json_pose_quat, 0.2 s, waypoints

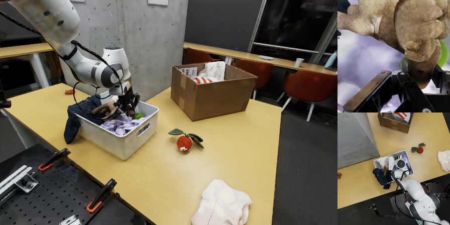R 686 115 142, 19 1 -98, 93 -32 18, 37. Camera 168 -435 621, 72 44 -54, 55 -83 6
{"arm": {"position": [0.686, 0.115, 0.142], "rotation": [0.052, 0.807, 0.582, 0.084], "gripper": 0.037}}

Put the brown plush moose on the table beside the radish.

{"arm": {"position": [0.673, 0.105, 0.172], "rotation": [0.045, 0.808, 0.582, 0.074], "gripper": 0.000}}
